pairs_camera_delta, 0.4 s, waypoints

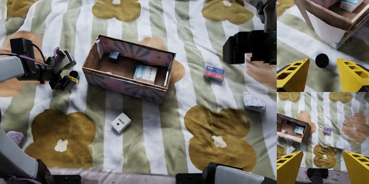R 269 -93 459, -2 -3 100, 100 -2 2, 93. L -261 -71 743, 56 -4 83, 51 81 -30, 62. Camera 704, 3 -45 -89

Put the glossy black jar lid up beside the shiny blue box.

R: position x=+0 y=+0 z=+0 | L: position x=+0 y=+6 z=+27 rotation rx=+0.5 ry=-1.5 rz=-0.1
